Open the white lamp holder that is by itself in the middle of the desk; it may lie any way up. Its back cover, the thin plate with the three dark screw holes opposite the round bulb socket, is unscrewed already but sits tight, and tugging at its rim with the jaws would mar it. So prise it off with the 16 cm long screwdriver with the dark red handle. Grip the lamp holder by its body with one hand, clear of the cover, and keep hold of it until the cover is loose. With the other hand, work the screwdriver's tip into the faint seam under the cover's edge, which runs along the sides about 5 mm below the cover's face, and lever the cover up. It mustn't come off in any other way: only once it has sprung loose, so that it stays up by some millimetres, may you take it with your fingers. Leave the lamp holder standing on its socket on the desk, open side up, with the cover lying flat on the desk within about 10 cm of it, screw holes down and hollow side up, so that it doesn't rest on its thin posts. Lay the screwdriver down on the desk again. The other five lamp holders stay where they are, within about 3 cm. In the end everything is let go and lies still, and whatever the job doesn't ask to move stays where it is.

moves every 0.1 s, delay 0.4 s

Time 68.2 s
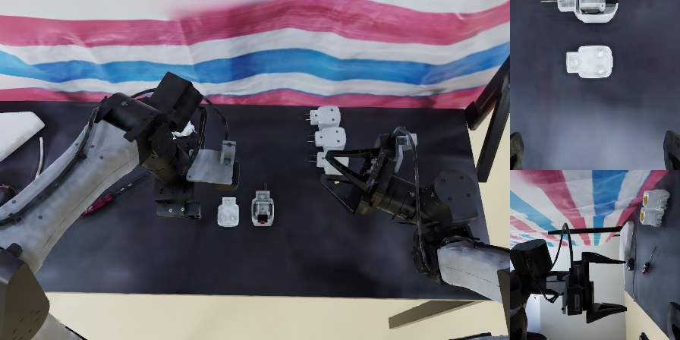C567 R526674325410501543500600497090 L472689321526597498498499400090

hold
hold
hold
hold
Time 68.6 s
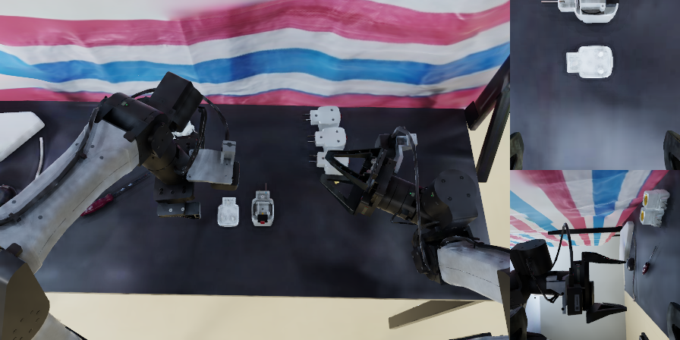C567 R526674325410501543500600497090 L472689321526597498498499400090

done
